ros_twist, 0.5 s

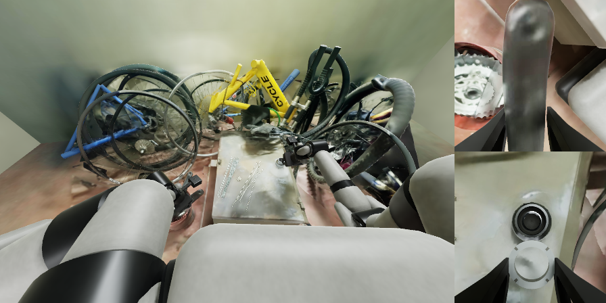R 571 -249 338, 46 9 -88, 17 -99 -1, 39. L 336 247 319, 16 -14 -98, -69 -72 -1, 34. Base. Camera 66 64 935, 69 1 -72, 3 -100 0

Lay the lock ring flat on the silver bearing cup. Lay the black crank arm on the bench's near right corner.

right_twist: {linear: {x: 0.070, y: 0.006, z: -0.024}, angular: {x: 0.01, y: 0.02, z: -0.03}}
right_gripper: {position: 0.000}
left_twist: {linear: {x: -0.007, y: -0.013, z: -0.005}, angular: {x: 0.00, y: 0.03, z: -0.03}}
left_gripper: {position: 0.000}
cmd_vel: {linear: {x: 0.000, y: 0.000}, angular: {z: 0.002}}
